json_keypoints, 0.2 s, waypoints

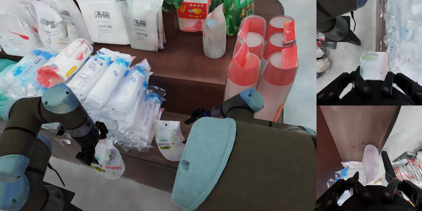R 410 -65 204, -13 69 -71, -98 -19 0, 88. L 214 188 288, 0 0 -100, 100 0 0, 73. Camera -16 -232 980, 54 32 -78, 33 -93 -16
{"right": {"points": [426.3, -148.4, 289.3, 463.1, -55.1, 204.1, 357.4, -75.1, 204.6]}, "left": {"points": [214.2, 187.0, 407.7, 260.6, 187.6, 287.8, 168.1, 187.5, 287.7]}}

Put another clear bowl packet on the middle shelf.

{"right": {"points": [419.5, -116.9, 257.9, 456.1, -23.7, 172.7, 350.4, -43.8, 173.1]}, "left": {"points": [214.3, 187.2, 407.9, 241.8, 187.1, 287.9, 186.9, 187.6, 287.9]}}
